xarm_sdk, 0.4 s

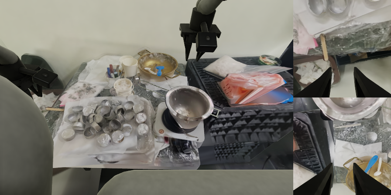R 479 -86 209, 0 0 -100, 8 100 0, 30. L 381 411 123, 0 0 -100, -99 16 0, 32. Base. Camera 64 61 450, 70 0 -72, 0 -100 0
right.set_servo_cartesian([479.4, -85.6, 209.2, -179.8, 0.2, 175.3])
right.set_gripper_position(280)
left.set_servo_cartesian([381.3, 411.1, 123.3, -179.9, 0.2, -99.4])
left.set_gripper_position(304)
base.move(0.0, 0.0, 0.0)

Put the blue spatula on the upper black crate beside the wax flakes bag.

right.set_servo_cartesian([479.3, -85.7, 209.2, -179.7, 0.2, 175.3])
right.set_gripper_position(282)
left.set_servo_cartesian([381.3, 411.0, 123.2, -179.9, 0.2, -99.5])
left.set_gripper_position(306)
base.move(19.2, 2.7, 0.0)
